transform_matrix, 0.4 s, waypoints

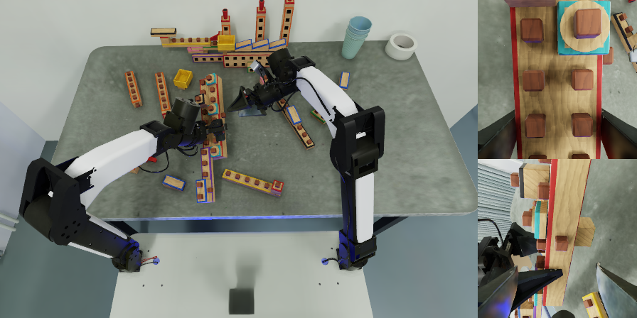R 386 5 172, -16 84 -52, 38 -43 -82, 66. L 346 76 120, 52 -40 -75, -8 -90 42, 64. Camera -125 -9 823, 48 1 -88, -1 -100 -1
right matrix: 0.912 0.378 -0.158 0.386 0.325 -0.432 0.842 0.005 0.250 -0.819 -0.516 0.172; gripper: 0.066
left matrix: 0.850 -0.082 0.520 0.346 0.158 -0.903 -0.400 0.076 0.502 0.423 -0.755 0.120; gripper: 0.064

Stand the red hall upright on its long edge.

right matrix: 0.931 0.320 -0.174 0.377 0.303 -0.416 0.857 0.065 0.202 -0.851 -0.485 0.140
left matrix: 0.851 -0.080 0.519 0.346 0.158 -0.903 -0.399 0.076 0.500 0.422 -0.756 0.120; gripper: 0.022
